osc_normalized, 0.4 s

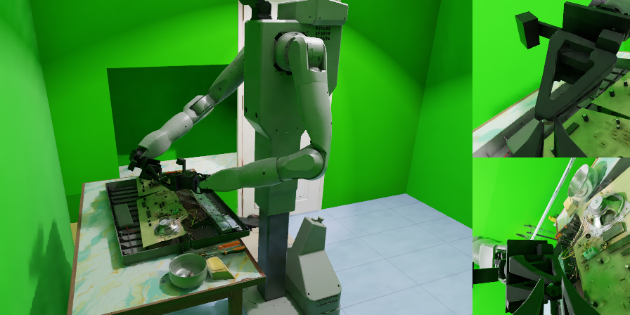R 571 9 187, -27 95 -17, 47 -3 -88, 15. L 557 22 177, 80 -59 -6, -58 -76 -29, 9. Base. Camera 743 1428 791, -33 -88 -34, -94 35 0

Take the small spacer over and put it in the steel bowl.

[-0.006, -0.009, 0.007, 0.012, 0.017, 0.008, 0.46, -0.004, -0.009, 0.009, 0.002, 0.002, -0.004, 0.89, 0.000, 0.000, 0.000]
